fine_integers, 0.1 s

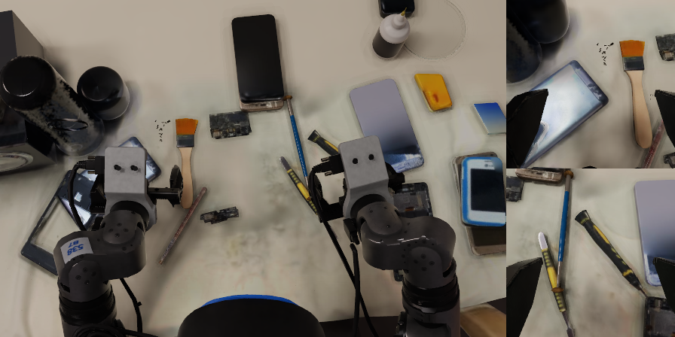R 272 -121 86, 64 17 -74, 23 -97 -3, 82. L 280 154 80, 70 -5 -71, -6 -100 1, 82. Camera 107 7 958, 19 0 -98, -2 -100 0
27238,-12056,8553,-28191,-3142,-10736,8180,27968,15440,7975,28776,-741,11792,8180

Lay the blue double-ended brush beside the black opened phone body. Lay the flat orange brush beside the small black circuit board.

27923,-10956,8080,-28387,-3157,-10393,8180,28700,14075,7705,28938,-741,11317,8180
